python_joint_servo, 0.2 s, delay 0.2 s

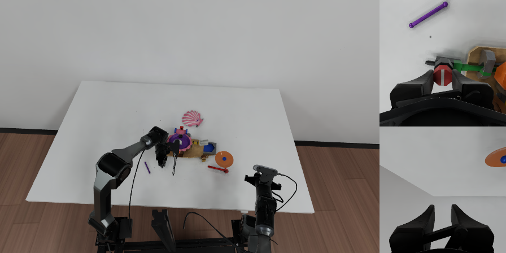R joints -16 34 -15 -1 22 2, 207 -362 175, 77 -26 -58, 29 96 -5, 23. L joints -35 115 -81 -1 60 60, 326 93 69, -1 0 -100, 100 -1 -1, 26. Camera -156 -22 1053, 57 -2 -82, 1 -100 3
right.servo_j([-0.275, 0.597, -0.257, -0.023, 0.379, 0.031])
right.gripper.move(0.023)
left.servo_j([-0.612, 2.000, -1.409, -0.018, 1.056, 1.048])
left.gripper.move(0.026)

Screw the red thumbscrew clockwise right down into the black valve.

left.servo_j([-0.622, 2.001, -1.399, -0.007, 1.031, 1.801])
left.gripper.move(0.024)
